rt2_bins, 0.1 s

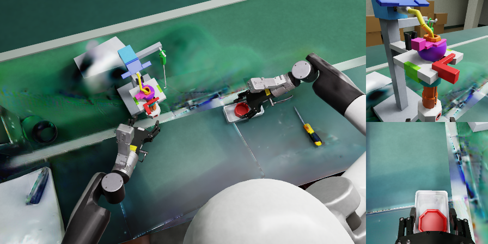R 382 -339 52, 18 70 -69, 97 -26 0, 60. L 484 -5 139, 63 -70 -34, -74 -67 2, 69. Camera 153 50 1059, 28 -17 -95, -52 -86 0

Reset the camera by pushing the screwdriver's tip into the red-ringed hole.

0 128 128 128 128 128 128 31 128 128 128 128 128 128 0
